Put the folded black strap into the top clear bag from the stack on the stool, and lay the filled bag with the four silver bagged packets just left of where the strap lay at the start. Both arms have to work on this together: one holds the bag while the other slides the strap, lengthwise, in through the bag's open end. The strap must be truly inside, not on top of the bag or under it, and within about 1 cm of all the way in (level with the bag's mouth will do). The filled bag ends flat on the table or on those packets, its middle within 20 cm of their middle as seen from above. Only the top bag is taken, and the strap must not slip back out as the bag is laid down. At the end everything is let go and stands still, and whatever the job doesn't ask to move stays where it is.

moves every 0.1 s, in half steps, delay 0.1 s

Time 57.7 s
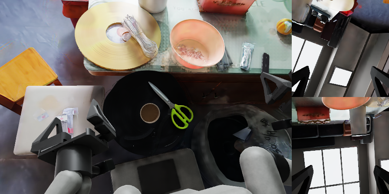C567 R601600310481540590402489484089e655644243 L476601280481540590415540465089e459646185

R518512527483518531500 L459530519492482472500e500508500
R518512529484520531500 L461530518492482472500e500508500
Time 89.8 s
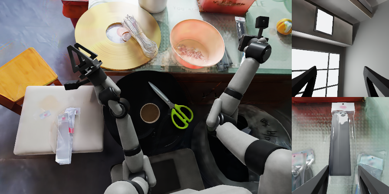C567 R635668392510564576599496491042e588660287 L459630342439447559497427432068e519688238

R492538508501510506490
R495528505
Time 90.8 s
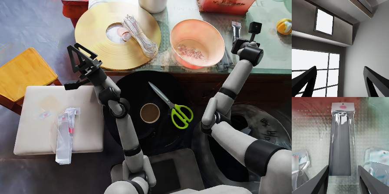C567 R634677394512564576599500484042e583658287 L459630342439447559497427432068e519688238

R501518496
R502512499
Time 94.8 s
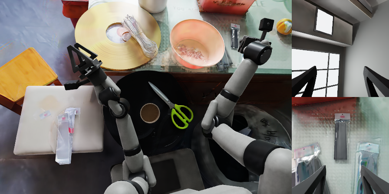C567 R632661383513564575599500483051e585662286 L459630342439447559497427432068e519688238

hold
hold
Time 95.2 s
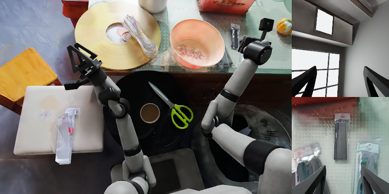C567 R632661383513564575599500483051e585662286 L459630342439447559497427432068e519688238

hold
hold
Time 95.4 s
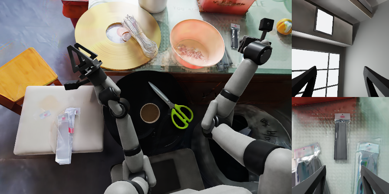C567 R632661383513564575599500483051e585662286 L459630342439447559497427432068e519688238

done
